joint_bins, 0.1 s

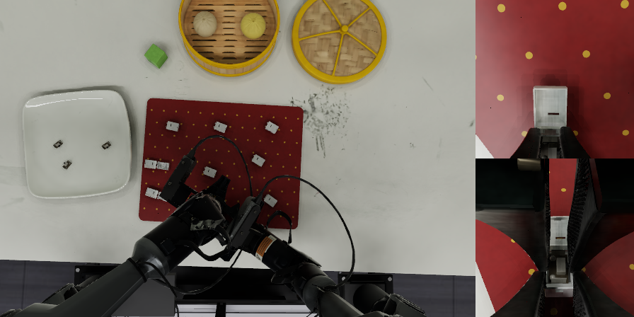R joints 62 112 -25 4 -52 -1, 182 41 16, 43 74 -52, 87 -50 0, 15. L joints -52 103 -60 1 53 -111, 195 64 26, -3 4 -100, 86 -50 -4, 10. Camera 267 6 696, 5 0 -100, 3 -100 1

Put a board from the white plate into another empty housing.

128 128 128 128 128 128 0 128 128 128 128 128 128 55
